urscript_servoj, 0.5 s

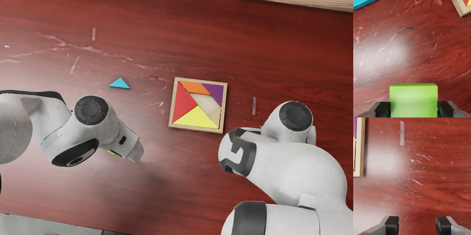R joints 3 12 -5 -149 5 163 34, 447 -244 97, 4 0 -100, 8 -100 0, 39. L joints 54 17 -51 -155 50 163 22, 385 173 81, 4 0 -100, -35 -94 -2, 47. Camera 91 -64 1226, 33 6 -94, 19 -98 0
servoj([0.0589, 0.2105, -0.0945, -2.5974, 0.0818, 2.8462, 0.5925]) # right
rq_move(126) # right
servoj([0.9453, 0.2967, -0.8883, -2.7109, 0.8769, 2.8451, 0.3790]) # left
rq_move(101) # left

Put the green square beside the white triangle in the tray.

servoj([0.0188, 0.1672, -0.1243, -2.6362, 0.0708, 2.8112, 0.5389]) # right
rq_move(121) # right
servoj([0.7261, 0.4695, -0.8302, -2.5016, 0.9238, 2.7438, 0.3062]) # left
rq_move(120) # left
